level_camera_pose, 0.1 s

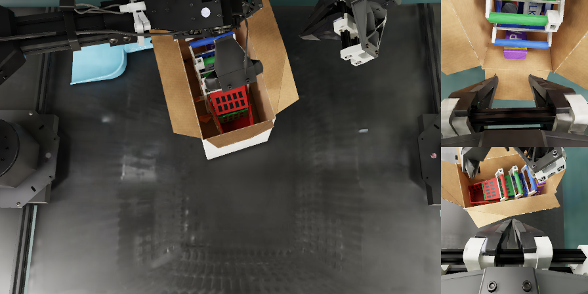R 126 560 329, -71 70 -3, -4 0 100, 0. L -33 608 398, -8 85 52, -95 10 -31, 48. Camera 802, -3 97 24, 100 3 0
R532640332429570497496500600000 L492652349492585552405510469048

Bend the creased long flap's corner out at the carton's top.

L490641345501588547411523460043
